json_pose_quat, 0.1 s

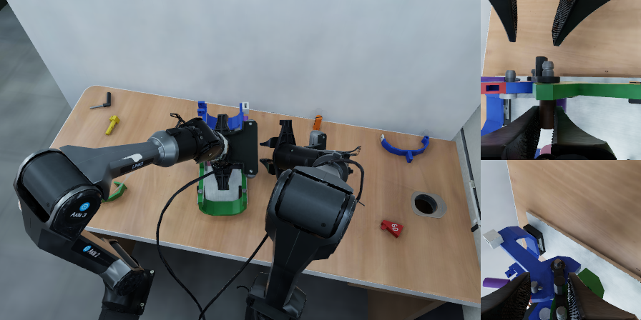R 340 -82 98, 50 61 -62, -72 -11 -68, 34. L 308 -5 103, 49 -15 -86, -87 -20 -46, 14. Camera -178 -117 807, 56 11 -82, 20 -98 1
{"right": {"position": [0.340, -0.082, 0.098], "rotation": [0.434, -0.743, 0.508, -0.038], "gripper": 0.034}, "left": {"position": [0.308, -0.005, 0.103], "rotation": [0.106, -0.735, 0.625, -0.241], "gripper": 0.014}}

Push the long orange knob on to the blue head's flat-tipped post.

{"right": {"position": [0.346, -0.087, 0.103], "rotation": [0.430, -0.726, 0.535, -0.030], "gripper": 0.035}, "left": {"rotation": [0.105, -0.735, 0.625, -0.241], "gripper": 0.000}}
